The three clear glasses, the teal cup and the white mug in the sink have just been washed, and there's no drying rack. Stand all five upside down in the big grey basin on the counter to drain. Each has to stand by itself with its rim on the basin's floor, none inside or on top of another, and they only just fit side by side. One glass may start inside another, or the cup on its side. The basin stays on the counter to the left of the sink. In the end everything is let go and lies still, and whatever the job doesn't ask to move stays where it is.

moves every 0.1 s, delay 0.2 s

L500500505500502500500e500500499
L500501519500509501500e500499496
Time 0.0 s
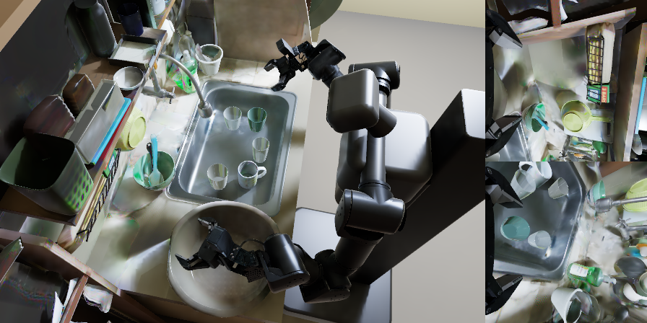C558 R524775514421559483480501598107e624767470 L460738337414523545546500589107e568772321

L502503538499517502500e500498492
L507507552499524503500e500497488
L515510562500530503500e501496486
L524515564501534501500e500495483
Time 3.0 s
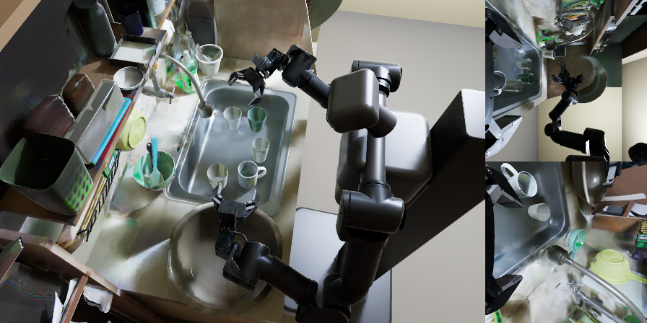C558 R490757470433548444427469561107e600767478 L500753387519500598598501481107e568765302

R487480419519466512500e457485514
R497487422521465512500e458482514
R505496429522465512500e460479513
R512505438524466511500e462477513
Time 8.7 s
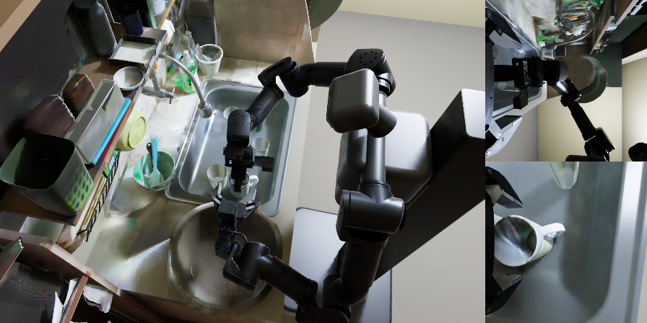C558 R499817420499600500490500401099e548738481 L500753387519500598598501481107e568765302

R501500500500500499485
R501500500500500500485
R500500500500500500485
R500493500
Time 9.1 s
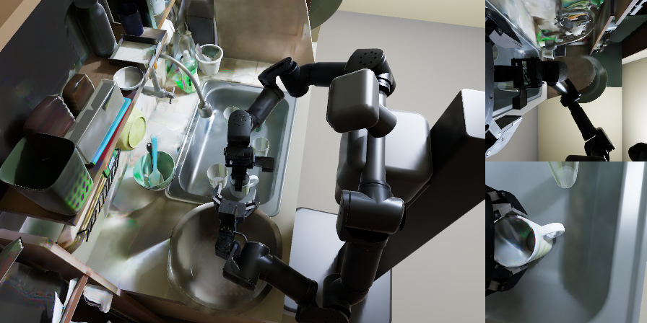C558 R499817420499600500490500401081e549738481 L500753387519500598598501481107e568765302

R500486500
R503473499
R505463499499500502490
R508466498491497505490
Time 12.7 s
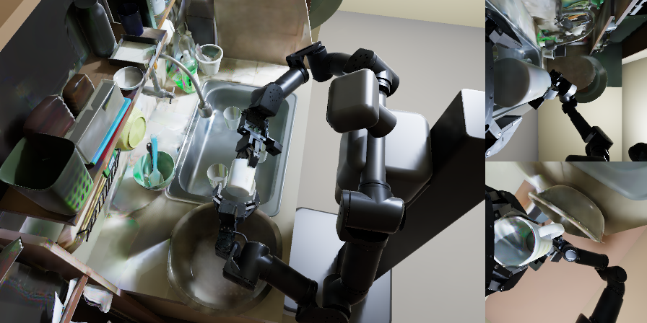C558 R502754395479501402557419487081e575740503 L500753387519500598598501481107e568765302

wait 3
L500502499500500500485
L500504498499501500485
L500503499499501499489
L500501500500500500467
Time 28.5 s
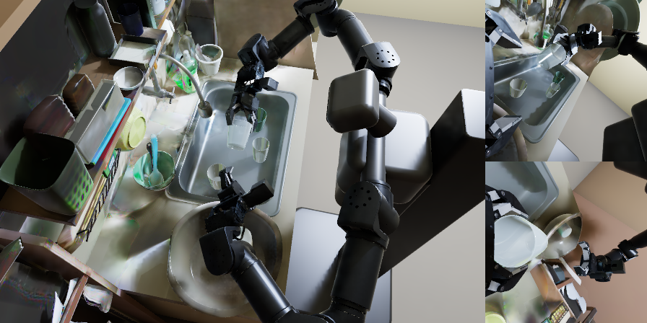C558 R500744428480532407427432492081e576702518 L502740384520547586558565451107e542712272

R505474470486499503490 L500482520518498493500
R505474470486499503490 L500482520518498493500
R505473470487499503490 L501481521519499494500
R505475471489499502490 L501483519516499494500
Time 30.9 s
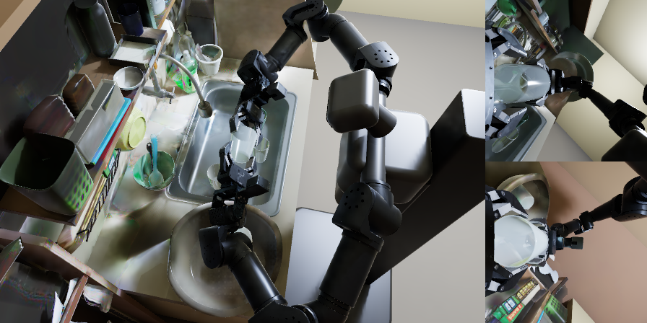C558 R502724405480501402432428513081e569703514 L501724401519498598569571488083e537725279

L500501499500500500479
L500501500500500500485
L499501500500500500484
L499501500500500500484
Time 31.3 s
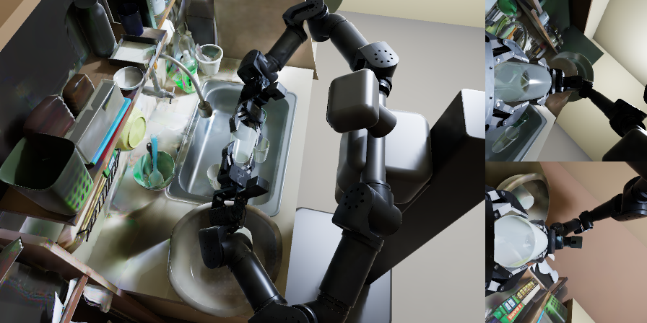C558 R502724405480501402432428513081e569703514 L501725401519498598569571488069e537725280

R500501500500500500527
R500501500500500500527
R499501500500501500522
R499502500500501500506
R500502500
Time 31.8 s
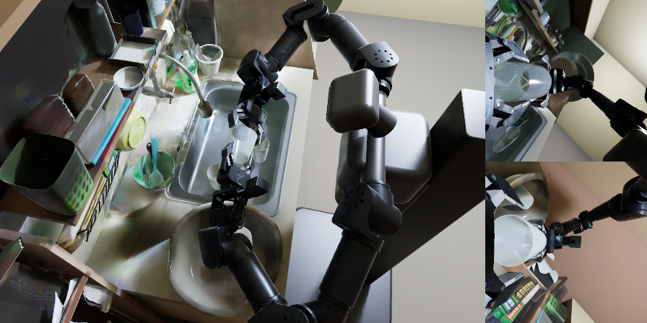C558 R502723405480500402432428514107e569703514 L501725401519498598569571488069e537725280

hold
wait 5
L498502491498500500490
L496504483496500501490
L492509480490501503490
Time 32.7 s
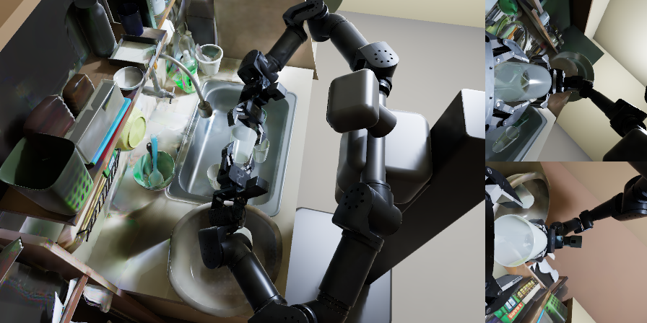C558 R502724405480500402432428514107e569704515 L501725400520499598569571487069e538724279

L490512480485502505490
L488512481483501507490
L489512481483501507490
L490511481483502507490
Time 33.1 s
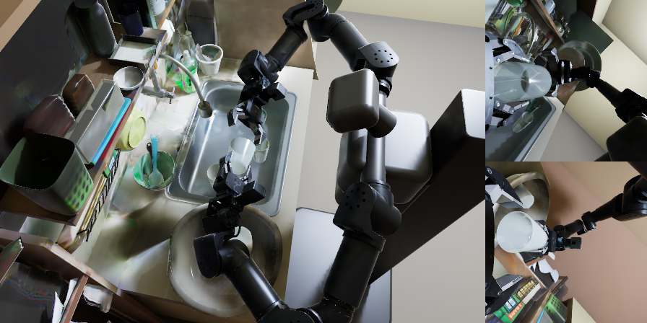C558 R502724405480500402432428514107e569704515 L498731392522519596565571471069e539720276

L490511481482502506490
L488511481482502506490
L489511482483502507490
L489511482483501507490
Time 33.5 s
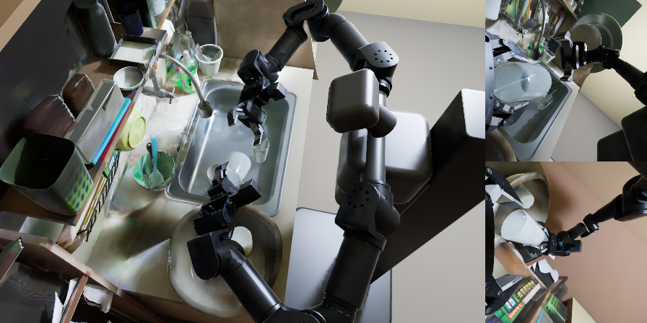C558 R502724405480500402432428514107e569704515 L495737384523546586557565450069e538715275

L490511482483502507490
L490511482483502506490
L490512482483502506490
L490513482483502506490
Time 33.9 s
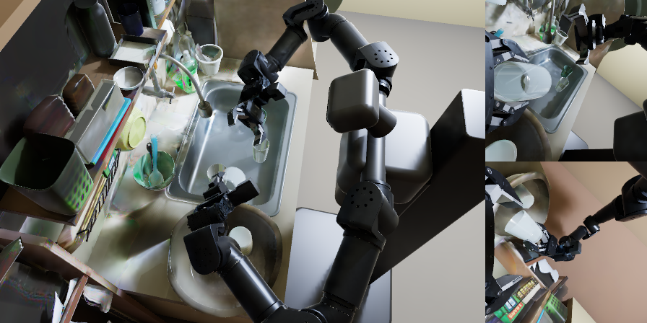C558 R502724405480500402432428514107e569704515 L491743376520568570550555433069e537713276

L491513483483502506490
L491512483483502506490
L491512482483503506490
L491512482483503506490e492504507
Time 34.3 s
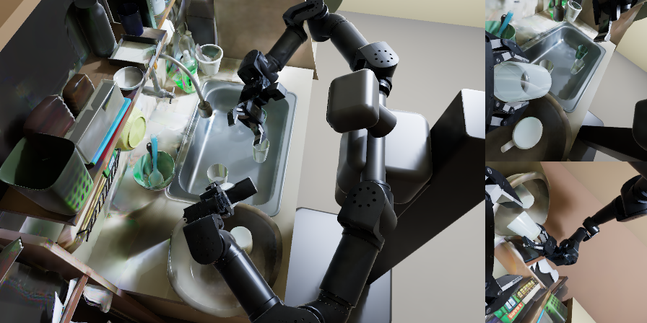C558 R502724405480500402432428514107e569704515 L487749368515586549543539419069e534712278

L491513483483502506490e492504507
L491513484483502505490
L492512484483502505490
L495507491491501503490
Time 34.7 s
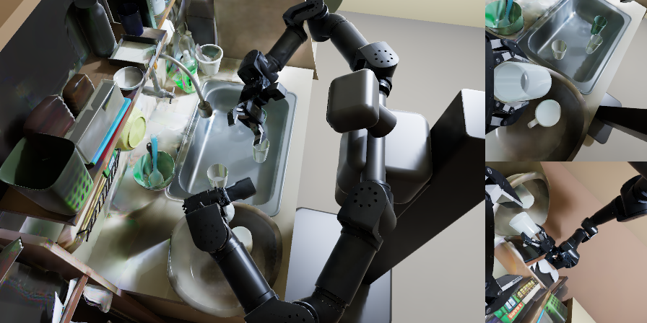C558 R502724405480500402432428514107e569704515 L484755360509596525537520409069e531713280

L497506492492501503490
L495508489490502503490
L496507491491502503490e495492502
L496506492493501502490e497489501
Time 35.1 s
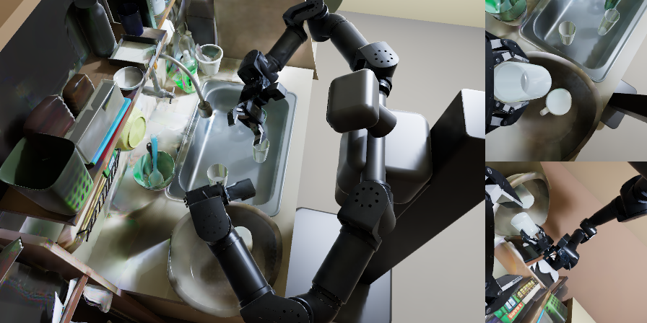C558 R502724405480500402432428514107e569704515 L481759355505600508534506406069e529712282

L496504492495500502490
L496503493497500502490
L497504493497500501490
L497504493
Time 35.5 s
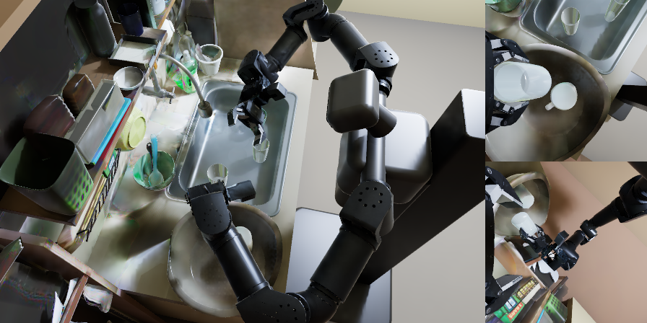C558 R502724405480500402432428514107e569704515 L480760353502600502533501405069e528710283

L497504494498500501490e500492499
L498503495e499490499
L499500496
hold
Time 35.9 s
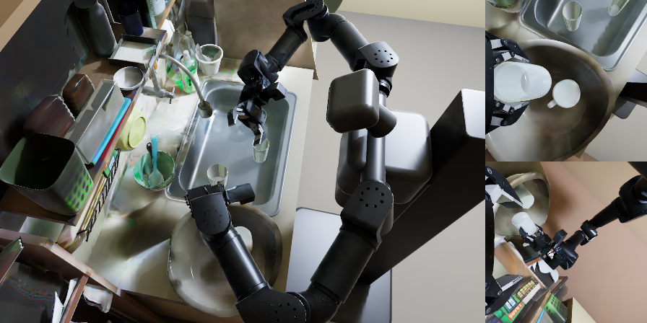C558 R502724405480500402432428514107e569704515 L479762351501600500532499405069e528709282

hold
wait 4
R499506498502499500500e498501499
R496523495509498499500e492502496
R492546492518496499500e485504491
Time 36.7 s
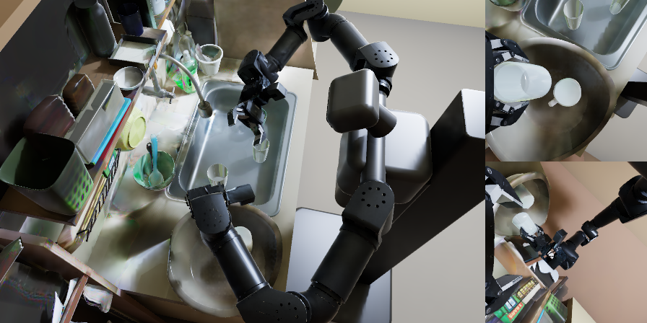C558 R502725405480501402432428513107e568704514 L479761350501600499532499405069e528708282

R488565492525495499500e478506487
R483580496531495498500e473509482
R479588503536495497500e470511478
R475589512538496496500e468513473
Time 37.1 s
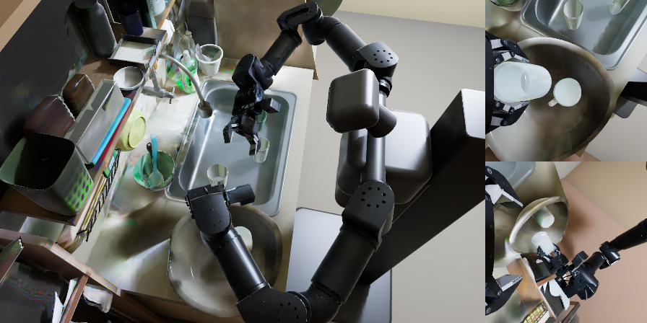C558 R497751403486536408431430483107e561706509 L479761350501600499532499405069e528708282

R473585520539497495500e468514469
R473575526539500495500e470515467
R474562528537502495500e472516466
R477547527533504494500e475515465
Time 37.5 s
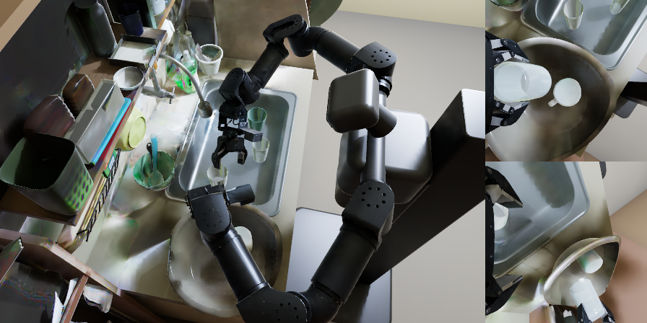C558 R486787413492583444428457446107e550711498 L479761350501600499532499405069e528708282

R481534524529506494500e479514466
R486522519525507495500e483513469
R490514513520507495500e487511473
R494508507513506496500e491508479
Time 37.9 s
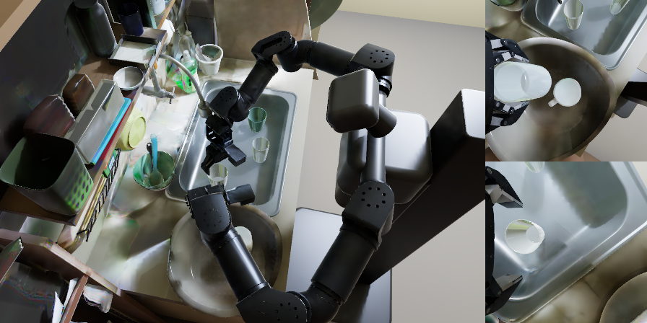C558 R478802426497599487421490440107e541716486 L479761350501600499532499405069e528708282

R497504503507504498500e495505488
Re498502495
hold
hold
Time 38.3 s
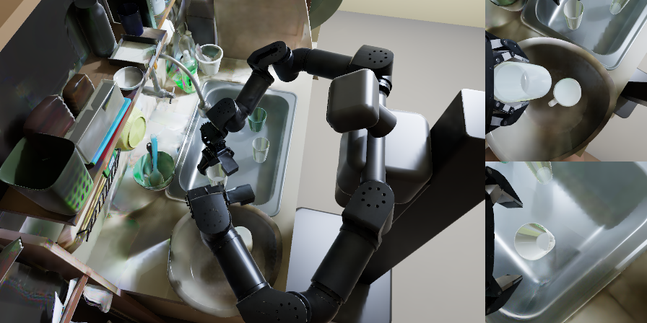C558 R477805429500600500417500444107e538719480 L479761350501600499532499405069e528708282

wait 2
R500510500e500505496
R500530501e500514490
R502537501501499500500e501517489
R505524500e501511493
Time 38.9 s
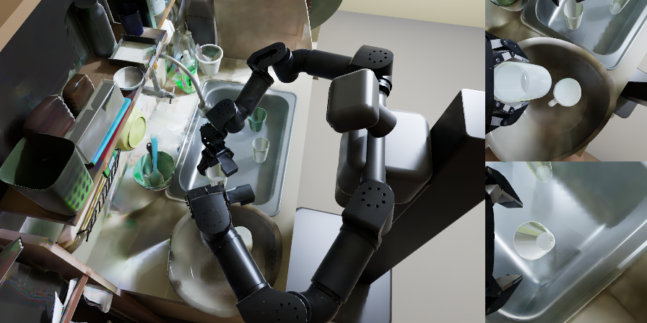C558 R476809429499600499417499444107e538720479 L479761350501600499532499405069e528708282

R503507498
hold
hold
hold
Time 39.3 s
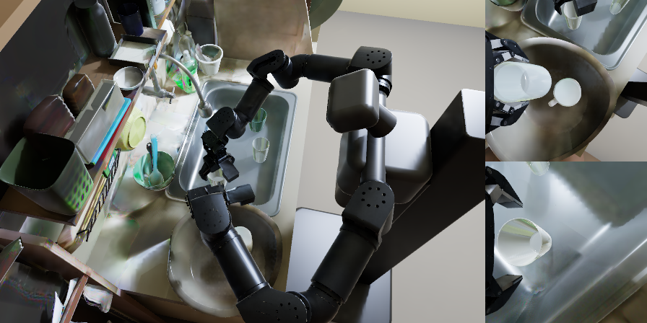C558 R477815429500600501417501444107e538724476 L479761350501600499532499405069e528708282

R499504500 L499505500499501500490
R499508500499500501500 L499511499
R500511500 L500514500499502501490
R501512500 L501514499499503501490
R501507500500500500460 L502514500499503501490
R501503500500500500460 L501514500499503501490
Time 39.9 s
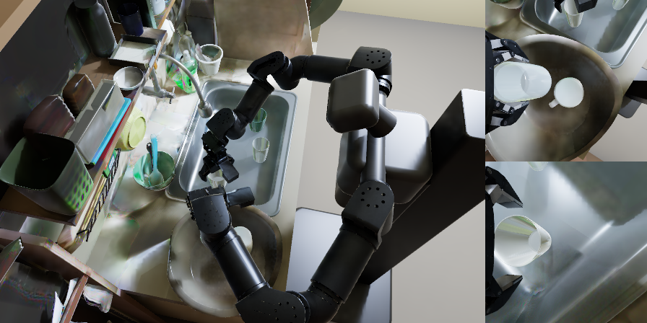C558 R476818429499600500417499444107e539725476 L479766350499600498530498405069e528709282

R500501500500500500469 L502514500500503500490e499497500
R500501500500500500486 L501514500500503500490e499496500
R500501500500500500485 L499513498
R500501500500500500485 L499513499499502501490
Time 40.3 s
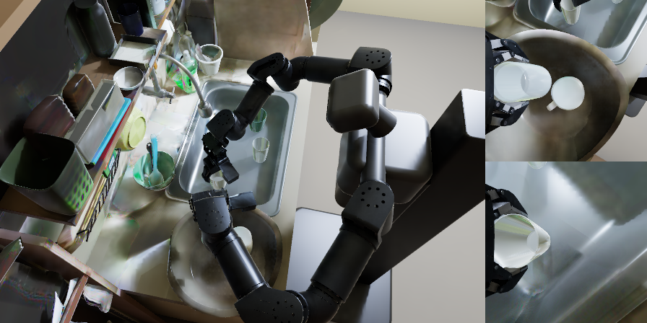C558 R477819429499600500417499444083e539726475 L479771350498600498526499403069e528710282

R501497500 L501513500
R501494500 L502514500
R500489500 L501514500
R498485501 L501515500
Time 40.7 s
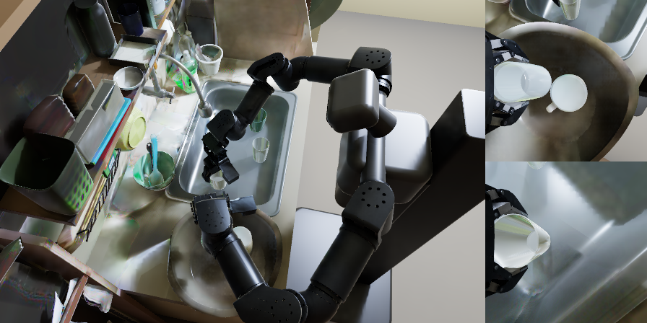C558 R477819428500600500417499444083e539725476 L479776350496600497525498403069e528710283

R498484500 L501514500
R498484500 L502514500
R499484499 L501514500
R499483499499500500490 L501515500
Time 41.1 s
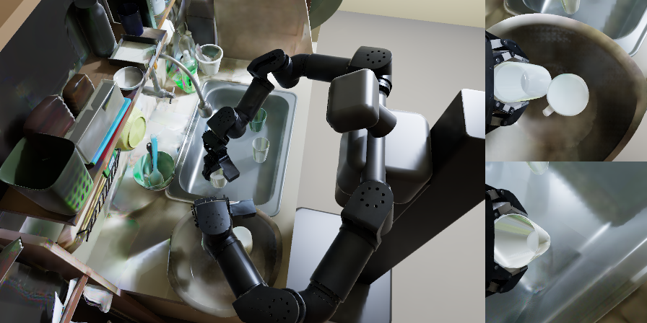C558 R477814428500600500417500444083e539723478 L479781350496600497524498403069e528712283

R500484498496500501490e505498511 L501515500
R500484498495501502490e507499514 L502514500
R502486498493501501490 L501513500
R503486497492500501490 L501513500
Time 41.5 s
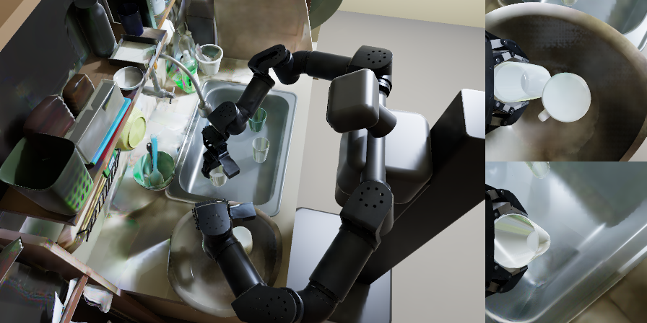C558 R477808428498600496417496444083e540721481 L479786350496600497524498403069e527713284

R502486497492500502490 L501512500
R502486496493500502490 L501511500
R503486495493500501490 L501506500
R503486495492500501490 L501503500
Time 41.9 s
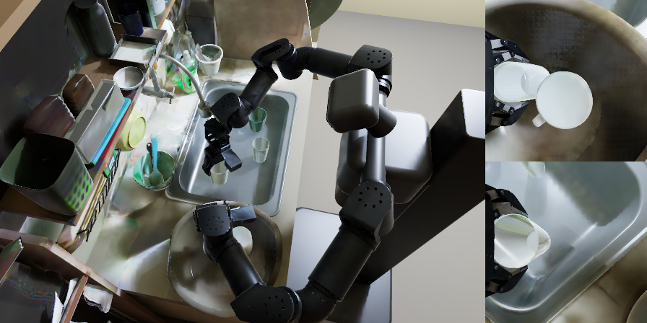C558 R479803426496599486417489445083e543721487 L479791350496600497524498403069e527714284

R503487495492500502490 L500501500500500500514
R503487495492500502490 L500501500500500500514
R504487494492500501490 L500501500500500500512
R504487495492500502490
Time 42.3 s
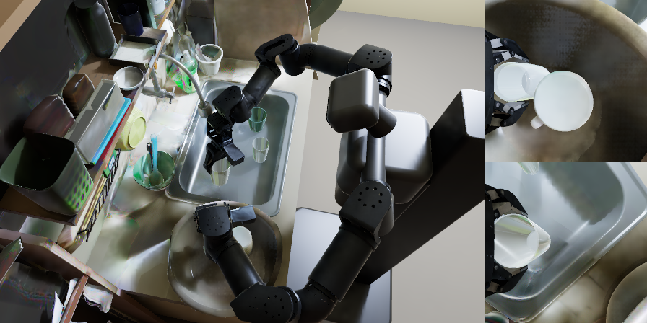C558 R480798424494597475418481446083e546720491 L479791350497600497524498403079e527715285

R505485494491500502490 L501493500
R506483493490500502490 L500484500
R507476489486500503490 L499471502
R510470486482500504490 L499463503
